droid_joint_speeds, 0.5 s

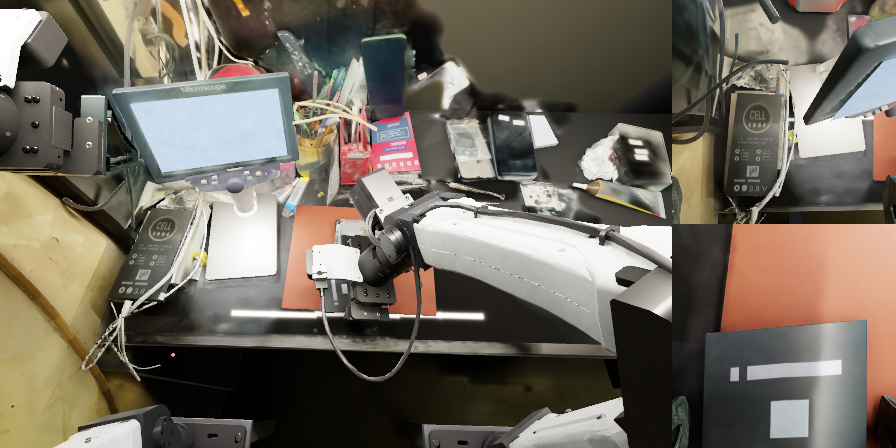R joints 31 99 53 -34 -22 -63, 235 -13 16, -6 41 -91, 99 11 -2, 91. L joints 13 77 98 -83 7 11, 280 272 301, 48 -1 -88, 0 -100 1, 98. Camera 58 2 556, 49 1 -87, 2 -100 0

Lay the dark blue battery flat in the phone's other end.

[0.00, 0.00, 0.00, 0.00, 0.00, -0.01, 0.33, 0.00, 0.00, 0.00, 0.00, 0.00, 0.00, 0.00]
